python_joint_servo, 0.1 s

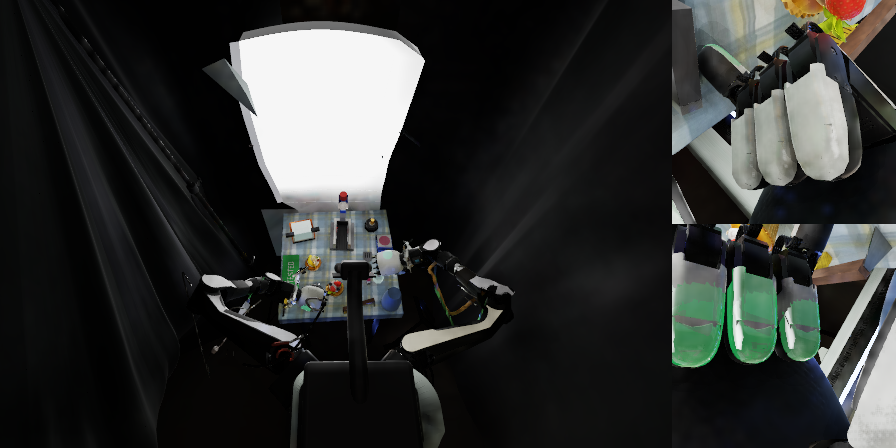R joints -29 -47 65 -98 62 -14, 363 -177 83, -26 0 -97, 1 -100 0, 39, tips 49 109 69, 59 52 81, 27 85 -5, 45 78 -12, 57 80 -32. L joints 53 -51 51 82 -50 54, 274 128 12, -7 3 -100, -31 -95 -1, 22, tips 37 -98 72, 40 -53 78, 18 -76 6, 34 -76 -8, 48 -75 -21. Camera -171 38 1256, 55 -1 -84, -1 -100 0
right.servo_j([-0.500, -0.818, 1.128, -1.717, 1.079, -0.239])
right.gripper.move(0.039)
right.move_thumb(0.049, 0.109, 0.069)
right.move_index(0.059, 0.052, 0.081)
right.move_middle(0.027, 0.085, -0.005)
right.move_ring(0.045, 0.078, -0.012)
right.move_little(0.057, 0.080, -0.032)
left.servo_j([0.923, -0.885, 0.886, 1.435, -0.879, 0.951])
left.gripper.move(0.022)
left.move_thumb(0.037, -0.098, 0.072)
left.move_index(0.040, -0.053, 0.078)
left.move_middle(0.018, -0.076, 0.006)
left.move_ring(0.034, -0.076, -0.008)
left.move_little(0.048, -0.075, -0.021)

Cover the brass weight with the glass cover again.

right.servo_j([-0.486, -0.839, 1.136, -1.733, 1.080, -0.228])
right.gripper.move(0.036)
right.move_thumb(0.049, 0.110, 0.069)
right.move_index(0.059, 0.051, 0.081)
left.servo_j([0.897, -0.859, 0.868, 1.459, -0.883, 0.915])
left.gripper.move(0.029)
left.move_thumb(0.037, -0.097, 0.072)
left.move_index(0.040, -0.054, 0.078)
